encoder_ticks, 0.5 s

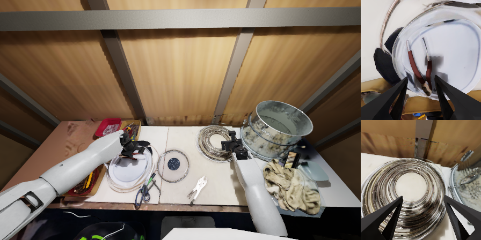R joints 6 -9 1 97 1 -39 1, 594 -289 124, 78 -8 -62, 3 -99 17, 89. L joints 29 59 -55 -85 -24 8 67, 519 405 93, 2 -1 -100, -97 24 -2, 58. Torso joints -100. Base. Camera 156 62 861, 66 1 -75, 0 -100 -1
2116,1941,2055,3148,2057,1599,2055,89,2377,2715,1426,1079,1770,2138,2810,58,-100,0,0,2048

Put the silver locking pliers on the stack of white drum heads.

2116,1941,2055,3148,2057,1599,2055,89,2378,2712,1385,1009,1704,2076,2815,59,-100,0,0,2048
